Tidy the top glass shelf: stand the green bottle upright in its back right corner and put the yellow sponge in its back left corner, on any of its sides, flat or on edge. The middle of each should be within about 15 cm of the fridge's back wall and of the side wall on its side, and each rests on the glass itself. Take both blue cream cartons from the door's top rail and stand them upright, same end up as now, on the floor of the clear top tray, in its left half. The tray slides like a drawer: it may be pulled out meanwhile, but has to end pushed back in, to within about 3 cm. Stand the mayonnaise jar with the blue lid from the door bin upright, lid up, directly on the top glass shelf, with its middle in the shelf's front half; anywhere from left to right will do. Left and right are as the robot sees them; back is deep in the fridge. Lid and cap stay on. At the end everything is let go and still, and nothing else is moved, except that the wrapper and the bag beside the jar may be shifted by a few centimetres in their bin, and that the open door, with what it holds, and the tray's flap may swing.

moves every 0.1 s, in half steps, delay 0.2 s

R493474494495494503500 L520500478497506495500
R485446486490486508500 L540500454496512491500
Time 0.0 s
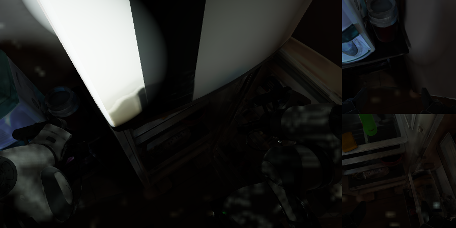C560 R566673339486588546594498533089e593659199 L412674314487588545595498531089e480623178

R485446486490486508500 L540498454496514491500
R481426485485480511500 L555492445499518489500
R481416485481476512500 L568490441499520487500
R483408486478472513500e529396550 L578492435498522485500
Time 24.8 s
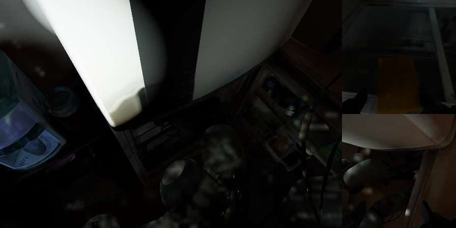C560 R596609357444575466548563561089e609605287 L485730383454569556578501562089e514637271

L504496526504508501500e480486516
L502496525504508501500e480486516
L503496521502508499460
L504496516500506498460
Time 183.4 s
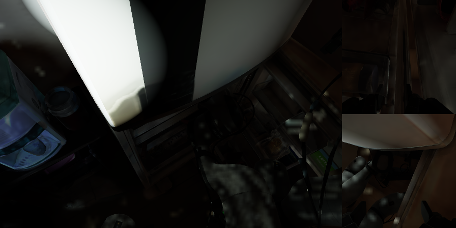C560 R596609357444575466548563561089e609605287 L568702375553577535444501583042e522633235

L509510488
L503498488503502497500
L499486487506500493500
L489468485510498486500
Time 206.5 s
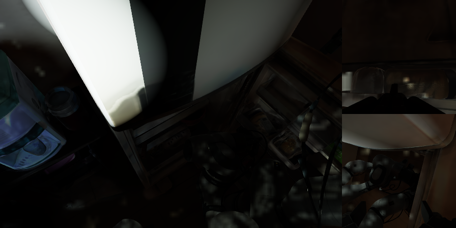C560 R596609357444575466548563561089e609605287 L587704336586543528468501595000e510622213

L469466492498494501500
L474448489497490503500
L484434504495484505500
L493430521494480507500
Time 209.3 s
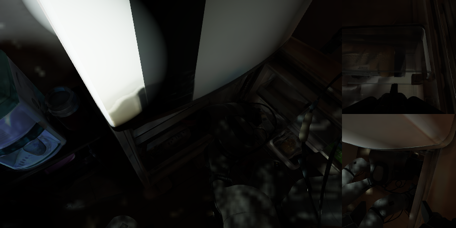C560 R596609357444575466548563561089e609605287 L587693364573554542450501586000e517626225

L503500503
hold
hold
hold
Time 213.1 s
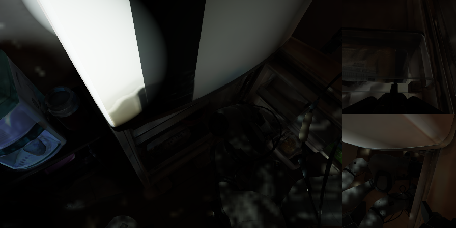C560 R596609357444575466548563561089e609605287 L587697366563561549439499579000e520630224

L501514488
L504514491
L508514494
L510514494
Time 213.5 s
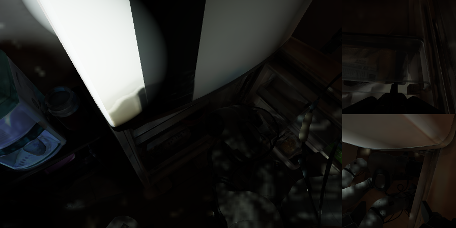C560 R596609357444575466548563561089e609605287 L585697364563561548439502579000e518628223

L510512494
L510512494
L510512494
L510512494
L510512494
L510512494
L505508495
L503504497
L501498496
L499494498
L500488498500504502500
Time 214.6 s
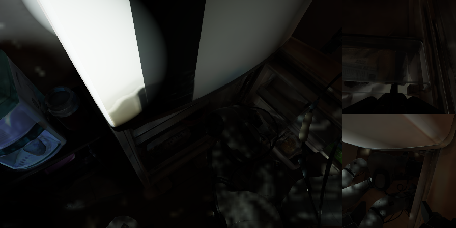C560 R596609357444575466548563561089e609605287 L585697364563562547439502579000e518628223

L502480499500506502500
L506474501
L508468502500504500500
L500470502495512503534
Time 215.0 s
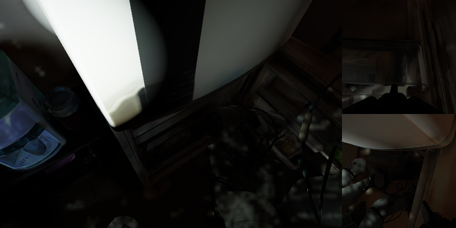C560 R596609357444575466548563561089e609605287 L583697363562564546440501580000e517627223

L492472500491520504534
L483474502486524505531
L482476508487522503522
L488474514489520501513
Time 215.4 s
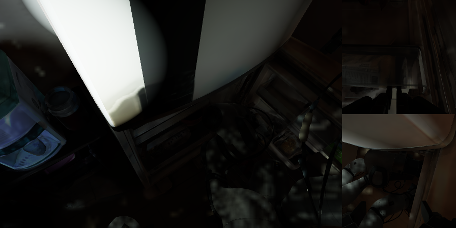C560 R596609357444575466548563561089e609605287 L581698361562569539445502584016e516625224

L496478516491518502500
L499488514492518506500
L500494516494516507500
L503502519496514509500
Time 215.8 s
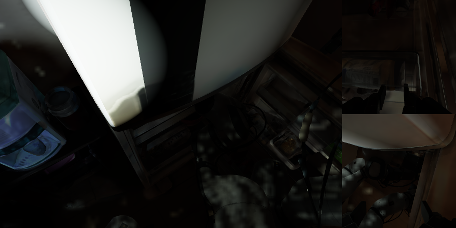C560 R596609357444575466548563561089e609605287 L577697360563573527453508588034e513621228

L507506522496510509500
L509508523499506506500
L509506523
L507506522
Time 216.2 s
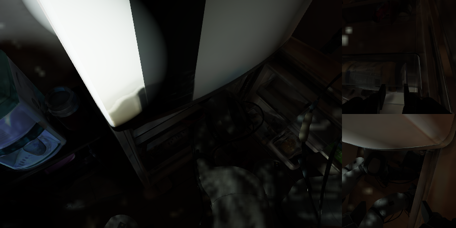C560 R596609357444575466548563561089e609605287 L577697360562576520459510590034e512620232

L507506522
L507506522
L507504522
L507504520
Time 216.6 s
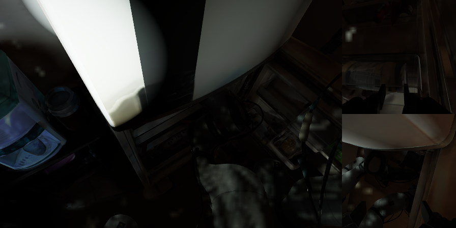C560 R596609357444575466548563561089e609605287 L577697360562576519459511591034e513621233

L507504520
L506504518
L505504514
L501500511
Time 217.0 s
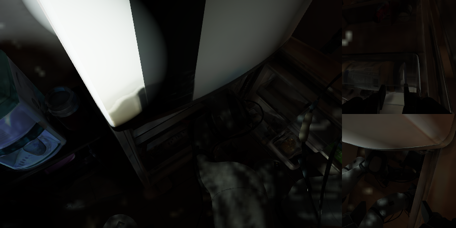C560 R596609357444575466548563561089e609605287 L577697361562576518460511591034e513621234

L501496506
L499494504
L500492502
L498492501
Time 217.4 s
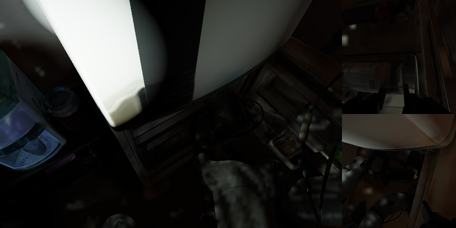C560 R596609357444575466548563561089e609605287 L578699362561577519460510591034e514622235

L498492500
L498492500
L500492500
L500492498
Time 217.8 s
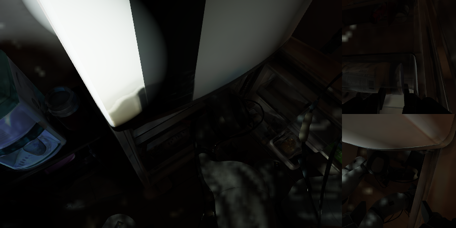C560 R596609357444575466548563561089e609605287 L578699363561577520459509591034e514623235

L503494495
L505494495
L506496493
L504496493
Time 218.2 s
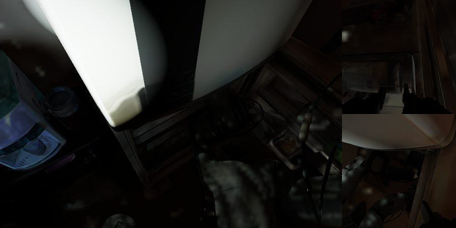C560 R596609357444575466548563561089e609605287 L577698363561577520459509591034e515623235

L501498494
L500498498
hold
hold
